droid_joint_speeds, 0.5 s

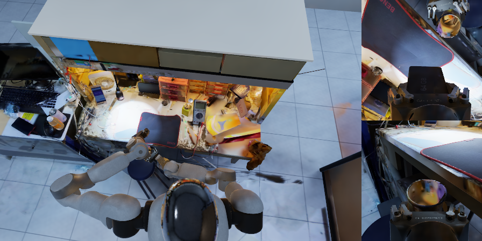R joints -41 90 -57 59 40 -2 21, 429 270 -90, 59 64 -50, 74 -68 0, 71. L joints 33 -26 33 -123 66 12 71, 481 268 131, 63 11 -77, -48 83 -27, 81. Camera 1 14 1351, 42 0 -91, -3 -100 -1

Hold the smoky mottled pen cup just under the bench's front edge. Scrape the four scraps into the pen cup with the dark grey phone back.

[-0.05, -0.09, -0.03, 0.17, -0.02, -0.02, 0.09, 0.49, 0.13, 0.08, -0.08, 0.06, -0.10, 0.33, -0.28, 0.42]
